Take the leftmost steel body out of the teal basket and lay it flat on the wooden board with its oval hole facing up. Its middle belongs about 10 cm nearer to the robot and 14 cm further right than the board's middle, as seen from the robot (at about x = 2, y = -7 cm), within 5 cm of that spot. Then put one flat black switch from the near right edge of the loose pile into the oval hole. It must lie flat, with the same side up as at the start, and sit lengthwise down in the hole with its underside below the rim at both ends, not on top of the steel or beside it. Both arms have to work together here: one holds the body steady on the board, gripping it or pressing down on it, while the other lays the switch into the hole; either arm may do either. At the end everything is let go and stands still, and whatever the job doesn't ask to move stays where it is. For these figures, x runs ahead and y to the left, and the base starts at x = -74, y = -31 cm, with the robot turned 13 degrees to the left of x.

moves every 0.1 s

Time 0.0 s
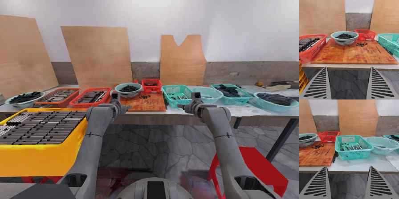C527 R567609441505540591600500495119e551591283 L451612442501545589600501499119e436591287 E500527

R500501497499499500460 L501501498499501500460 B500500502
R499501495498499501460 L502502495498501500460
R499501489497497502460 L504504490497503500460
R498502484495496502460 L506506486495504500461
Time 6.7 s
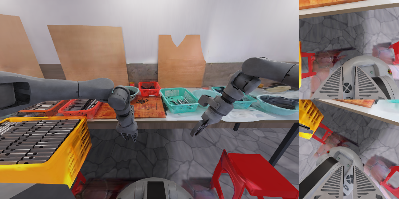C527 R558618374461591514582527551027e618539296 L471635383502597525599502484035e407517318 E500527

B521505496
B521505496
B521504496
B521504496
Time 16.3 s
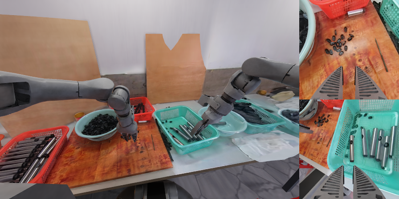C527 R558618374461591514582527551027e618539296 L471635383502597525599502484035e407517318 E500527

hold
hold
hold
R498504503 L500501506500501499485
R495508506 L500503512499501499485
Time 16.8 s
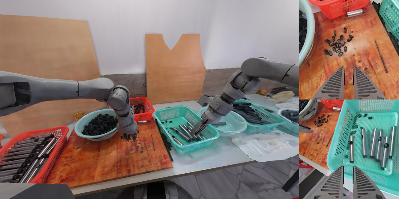C527 R557618375461591514582527551027e617539297 L471636384503597525599501484022e408517318 E500527

R491516512 L498505522499502500494e518491511
R489522515e490500513 L499506529500503500500e524490514
R485526517e487500515 L499503534501503501500
R483519525 L499506531501503501500
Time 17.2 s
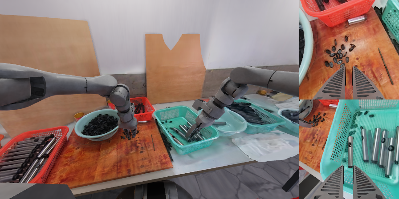C527 R553627381462591513582527551027e613540301 L471638395504597525598501481019e415515323 E500527

R488513517 L499506518
R489518511500501500500 L499508510
R488525512 L499510510499501500500
R492520507e491500509 L499508506
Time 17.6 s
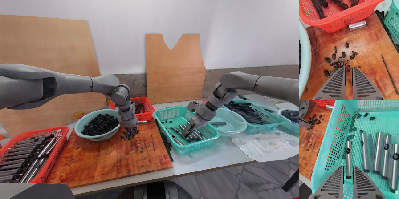C527 R549635386462591514582527550027e608543305 L471640401505597525598500480019e421516325 E500527

R492517503e493498507 L500508501
R490511510 L500509499
R492509506 L499508498
R495512501 L499506499
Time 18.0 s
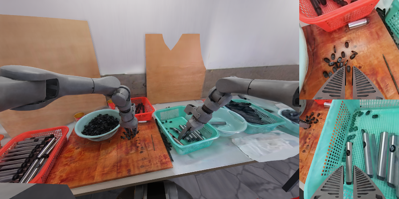C527 R546640388462591514582527550027e606544307 L471642401505597524598501479019e422517326 E500527

R496514501 L499506500
R495514500 L499506500
R497510500 L499505500
R498509500 L499504501
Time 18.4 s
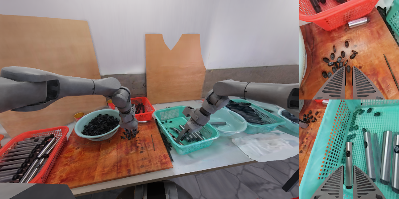C527 R544643389462591514582527550027e604545307 L471644401505597524598501479019e422518326 E500527

R498509500 L499503502
R498509499e498498503 L499503501
R499507499e498497503 L499503501
R498501505 L499503501
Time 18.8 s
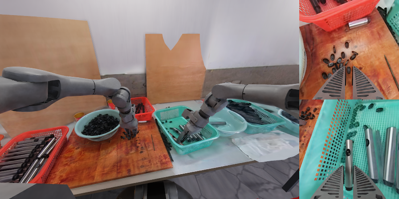C527 R544646388462591514582527550027e604545308 L471644402505597524598500479019e423518326 E500527

R498503504 L500503501
R499503502 L500503501
R500503500 L499503501
R500502499 L499503499
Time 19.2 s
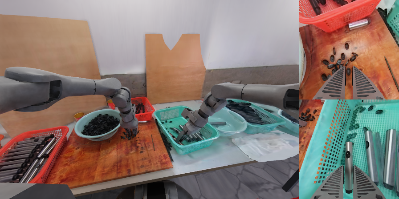C527 R543646389462591514582527550027e603545308 L471644403505597525598500480019e424518326 E500527

R501502499 L499503498
R501502499 L499502498
R501502499 L499502499
L499502499
hold
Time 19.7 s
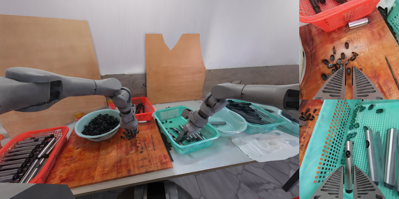C527 R543647389462591514582527550027e603546308 L471645402504597524598501479019e424518326 E500527

hold
hold
hold
R500501500500500500482 L500500500500500500488
R500500500500500500482 L500500500500500500488
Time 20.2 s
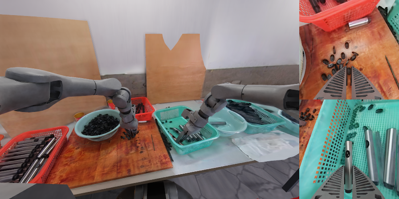C527 R543647389462591514582527550021e603546308 L471645402504597524598501479011e424518326 E500527

R500500500499500500489
R499500500499500500489
R500500500500500500489
hold
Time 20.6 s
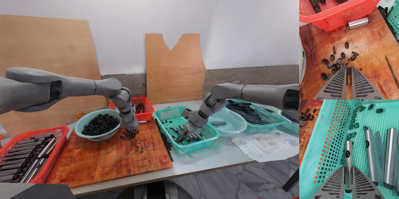C527 R543647389462591514582527550021e603545308 L471645402504597524598501479010e424518326 E500527

hold
R500486500 L500493500
R500472501 L500487500
R499462503 L501486501500502500500
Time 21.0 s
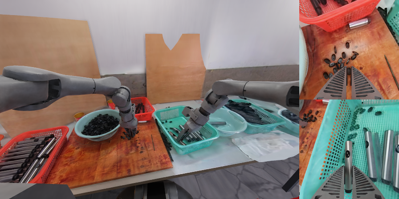C527 R544641388462592513582527550021e604543308 L470643402504597524598501479010e423517326 E500527

R500459504 L502488501501504499500
R500463503 L502489502501504499500
R499464503 L500490499501509499500
R497464501500499500490 L498490497502515499500
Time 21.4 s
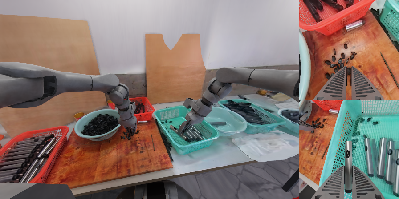C527 R544628389462592513582527550021e605537309 L470639401507597525595501468010e420514325 E500527

R487466498500496500490e499476506 L495490492502517499500
R477469494501493500490e497475508 L493491489502517499500
R468473494502491501490 L490492486502517499500
R465482491501490501490 L489493485501517498500
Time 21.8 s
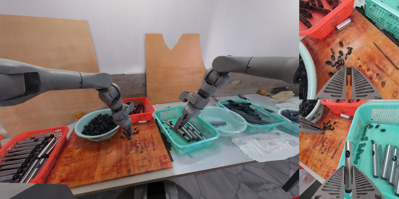C527 R535618386461592510578527557021e603530312 L467636397515596525583501445010e412511321 E500527

R465495486500490500490 L490494486501515498500
R464500486500490500490 L491494487501513499500
R469501488500492500490e488490509 L494495490501510499500
R469502487500492500490e488488509 L496495491501511498500e484501489
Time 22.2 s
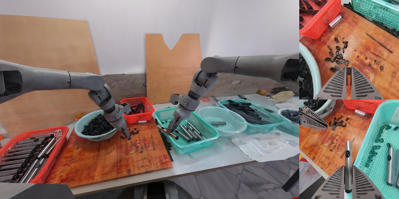C527 R524619380462592504571526566021e598528316 L464635392521595523571501430010e405509316 E500527

R463497491501491501490 L496495490502513498500e483501487
R467498491500493501490 L496498488501510498500
R471505490500493500490 L499498489501511498500
R469510488500491500490 L501496490501514498500
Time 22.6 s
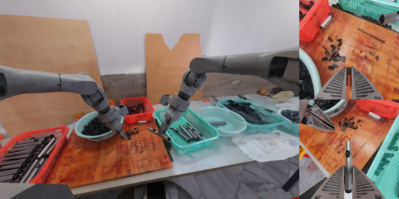C527 R511620376461592500563526573021e592526319 L462635386526595520558501418010e400509312 E500527

R475509490500493501490e486496507 L502496493501511498500
R475511491500493501490e485496507 L502495493501511497500
R470510493501491501490 L501496488501514497500
R475508494501493500490 L501496491501510498500
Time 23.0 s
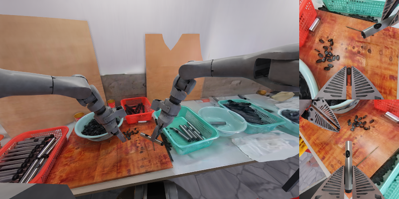C527 R502625372462592496555526580021e586527322 L461634382531594515543500410010e397508309 E500527

R477513492500493500490 L502496490502511498500
R474519491500491500490 L502497486502515498500
R480514492499494501490 L502497491501510498500
R482513492499493501490 L502496492500510497500
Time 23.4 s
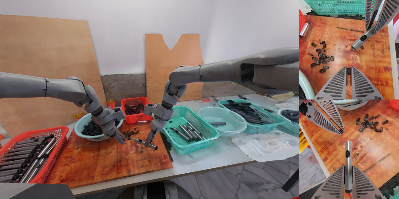C527 R494631370463592492547526585021e578529324 L461634377535593511528501404010e395508307 E500527

R481517493500491500490 L501497488500515497500
R476520491500490500490 L500497490501516497500
R479519492500491500490 L501497494501515498500
R484514494499493501490 L501498497501511498500
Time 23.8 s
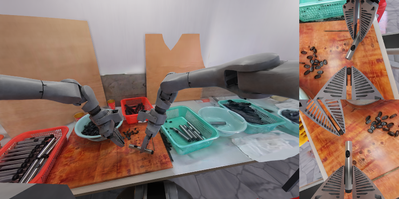C527 R487638367465593488536526590021e570532325 L461633373540592503507501400010e394509307 E500527

R488512496499493501490 L504500498501511498500e502507504
R490511498500492500490 L504502497500512498500
R491509497500493500490 L505502497499511498500
R493506498500495501490 L506502498500510499500
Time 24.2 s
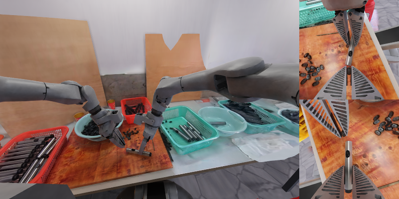C527 R485642366466593484528526593021e565535325 L462634371542591497491500400010e396511309 E500527

R496504499500497501490 L508502500501509499500
R498503499500497501490 L508502500500509498500
R498503499500497500490 L507501500500508498500
R498503500 L507502500500506499500
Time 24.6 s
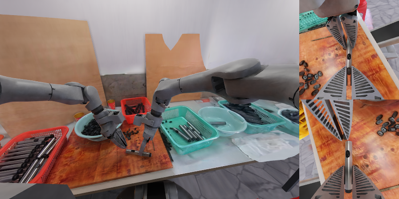C527 R484643366467593483524525594021e563535325 L464635370542590492480500402010e399512312 E500527

R498503500 L508502500500506499500
R499503499 L506501501500504499500
R500502499 L503499501
L502498501
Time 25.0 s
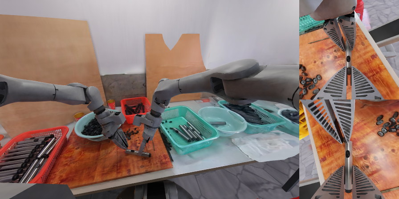C527 R484644366467593483524525594021e563536325 L466636370543590490476500403010e401513313 E500527

L502498502
L502498502
L502498502
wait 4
L506501498
L513502497
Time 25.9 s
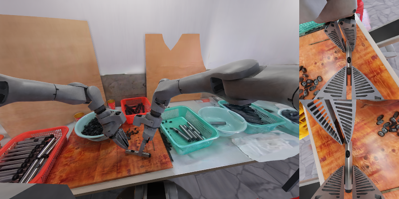C527 R484644366467593483524525594021e563536325 L467635370543590490476501403010e401513314 E500527

L519503496
L519503496
L516503496
L510502497
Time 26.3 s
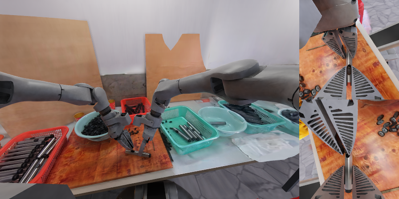C527 R484644366467593483524526594021e563536325 L474636369543590490476501403010e403513315 E500527

L508503498
L507504499
L505503499
L503504499
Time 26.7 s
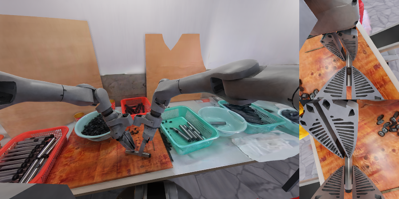C527 R484644366467593483524526594021e563536325 L476637368543590490476501403010e404514316 E500527

L502505499
L501505500
L500504500
L498502501501499501500
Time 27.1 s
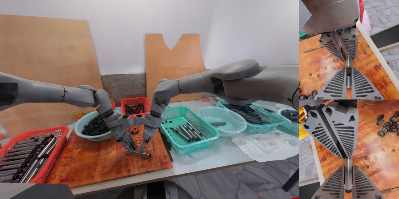C527 R484644366467593483524526594021e563536325 L476639368543590490476501403010e404514316 E500527

L497501501501499502500
L496502501501499505500
L497503501501499506500
L499502500502500509500
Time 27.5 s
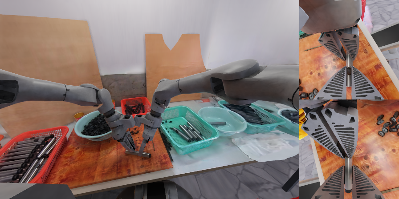C527 R484644366467593483524525594021e563536325 L476639368537592492477501403010e405513316 E500527

L499503500502500511500
L500501501502500509500
L500501501501500506500
L499501500501500504500
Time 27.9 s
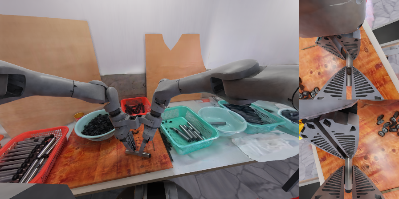C527 R484644366467593483524525594021e563536325 L476639368528596494477500403010e408510318 E500527

L498501500
L498501500
L498502500
L498502500
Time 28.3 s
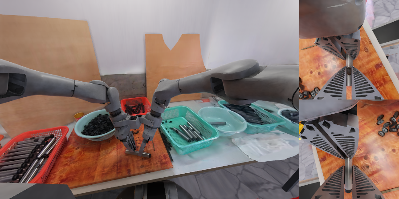C527 R484644366467593483524525594021e563536325 L476640368527596494477501403010e409509319 E500527

hold
hold
hold
L500500500500500500514
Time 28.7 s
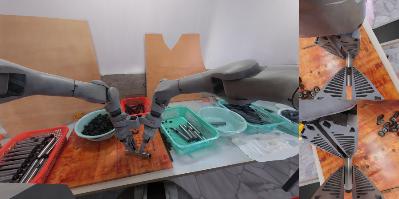C527 R484644366467593483524525594021e563536325 L476640368526596494477501403012e409509319 E500527

L500500500500500500514
L500500500500500500510
hold
hold
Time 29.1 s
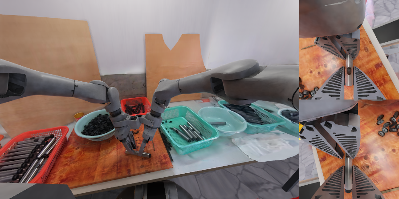C527 R484644366467593483524525594021e563536325 L476640368526596494477501403023e409509318 E500527

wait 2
L499499500
hold
L499494500
L498489500
L492485502
L487483503
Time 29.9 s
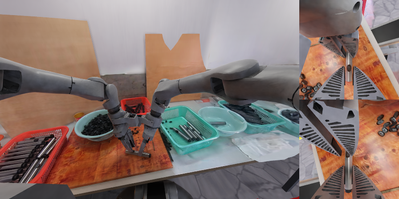C527 R484644366467593483524525594021e563536325 L473635369526596494477500403023e407507317 E500527

L480481505
L476479506
L478482506
L483486506
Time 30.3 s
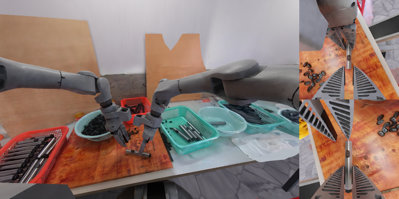C527 R484644366467593483524525594021e563536325 L465629370526596494477500403023e403504313 E500527

L491493503
L497497502
hold
hold
hold
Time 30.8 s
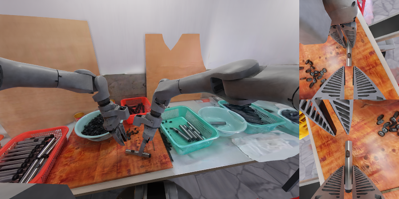C527 R484644366467593483524525594021e563536325 L463627371526596495477501403023e402503313 E500527

R500500500499500500514
R500500500499500500510
R500497501500500500506
R501495501
